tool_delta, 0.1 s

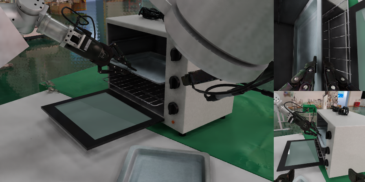R 149 239 656, -41 47 78, 89 0 46, 119. L -20 328 983, 83 53 17, -46 82 -35, 11. Camera 485, 0 38 93, 100 0 0

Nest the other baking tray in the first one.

R500500500 L513520471500500500489
